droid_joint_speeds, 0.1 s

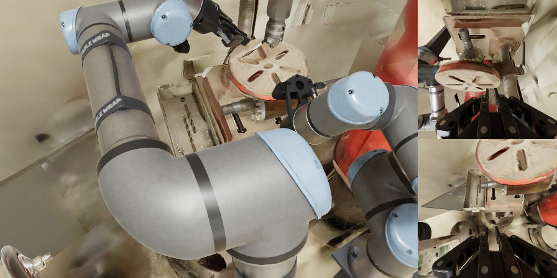R joints -21 -45 -134 -77 69 82, 308 -110 221, 43 8 -90, -24 -95 -20, 21. L joints -102 -112 -72 -89 41 -87, 558 -199 314, -18 -73 -66, 97 -24 0, 18. Camera -23 254 907, 50 -31 -81, -52 -85 0

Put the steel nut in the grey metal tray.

[0.00, 0.00, 0.00, 0.00, 0.00, 0.00, 0.76, 0.19, -0.09, 0.38, -0.40, 0.55, 0.19, 1.00]
